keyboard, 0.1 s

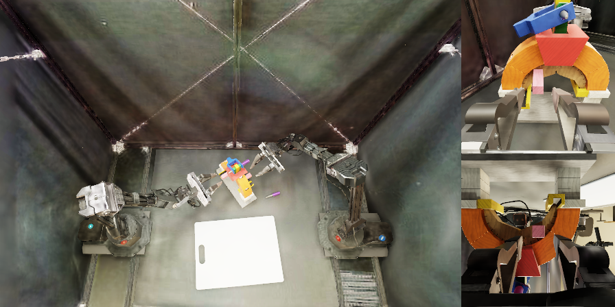R 108 1121 462, -78 35 -53, 56 0 -83, 37. L -59 1122 420, 77 34 53, 57 -1 -82, 34. Camera 1247, 0 90 44, 100 0 0

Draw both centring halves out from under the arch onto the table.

R> a6 f3 s4 L> d6 f4 w5 z2
